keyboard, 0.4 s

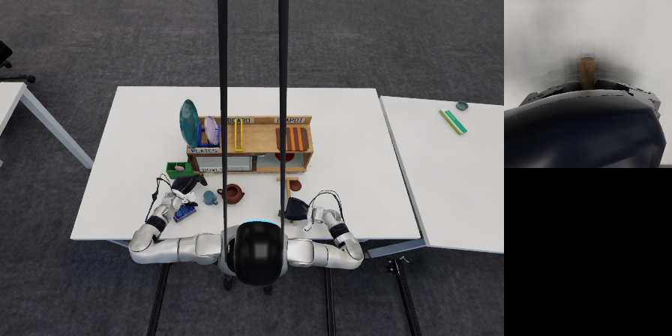R 178 1034 327, -2 99 17, -100 -2 -2, 13, tips -19 70 117, -18 99 117, -53 46 56. L -185 964 385, 50 86 -7, 34 -13 93, 73, tips 15 41 125, 18 131 123, 51 52 62. Camera 1049, 2 89 46, 100 -2 0

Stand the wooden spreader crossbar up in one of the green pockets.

R> d3 r1 s18 q1 x13 L> z7
